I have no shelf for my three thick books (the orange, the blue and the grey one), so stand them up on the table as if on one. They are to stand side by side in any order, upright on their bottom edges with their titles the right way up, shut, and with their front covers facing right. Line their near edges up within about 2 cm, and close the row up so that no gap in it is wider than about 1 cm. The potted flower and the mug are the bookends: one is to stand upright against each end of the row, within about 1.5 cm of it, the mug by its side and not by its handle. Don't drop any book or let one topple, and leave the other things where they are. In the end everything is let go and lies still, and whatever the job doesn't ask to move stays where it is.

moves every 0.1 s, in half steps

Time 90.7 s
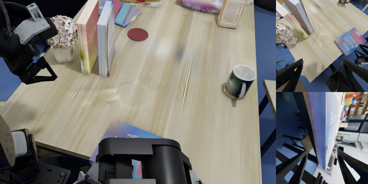C549 R505673329543549576524413543078 L455616381548580535559499419098

L510492511504504489500
L509492509503504491500
R496500501 L507494507503502493500
L505494503
L502496502
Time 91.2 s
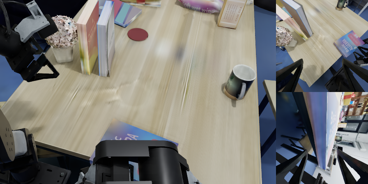C549 R505673329543548577523412542078 L456616382553578534558497419098

hold
hold
hold
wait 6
R521506495
R543512487500498500500
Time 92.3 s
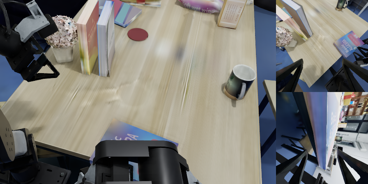C549 R506674328542547577523412542078 L457615382553578534558497418098

R550512506
R545504527
R535494545
R533486557
R526484547
